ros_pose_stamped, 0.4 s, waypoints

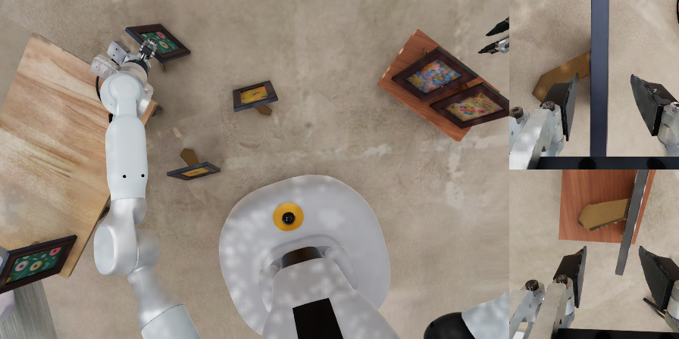R 432 -591 366, -13 17 -98, -71 67 22, 45. L 730 244 176, 49 -12 -86, 47 -80 38, 45. Camera 467 -19 1162, -20 8 -98, -31 -95 -1
right_pose: {position: {x: 0.4321, y: -0.5910, z: 0.3659}, orientation: {x: 0.393, y: -0.913, z: -0.106, w: 0.027}}
right_gripper: {position: 0.0448}
left_pose: {position: {x: 0.7299, y: 0.2441, z: 0.1763}, orientation: {x: 0.921, y: 0.289, z: 0.223, w: 0.135}}
left_gripper: {position: 0.0445}

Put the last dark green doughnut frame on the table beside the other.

right_pose: {position: {x: 0.4322, y: -0.5909, z: 0.3660}, orientation: {x: 0.393, y: -0.913, z: -0.107, w: 0.027}}
right_gripper: {position: 0.0455}
left_pose: {position: {x: 0.7323, y: 0.2490, z: 0.1713}, orientation: {x: 0.921, y: 0.290, z: 0.224, w: 0.130}}
left_gripper: {position: 0.0460}
